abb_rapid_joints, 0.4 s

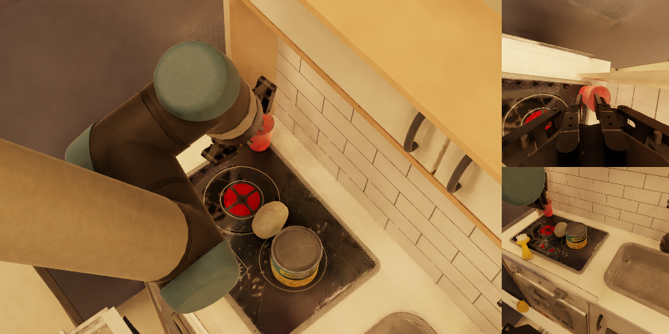R joints -188 -81 142 -172 -75 -107, 461 134 62, 38 20 -90, 90 16 42, 18. Camera 156 -264 814, 31 40 -86, 79 -61 0
MoveAbsJ [-188.0,-81.0,141.8,-171.9,-75.2,-106.8], vmax, fine, tool0;
g_MoveTo 18.1;

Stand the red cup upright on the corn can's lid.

MoveAbsJ [-187.8,-80.1,142.4,-173.5,-75.3,-106.7], vmax, fine, tool0;
g_MoveTo 11.0;
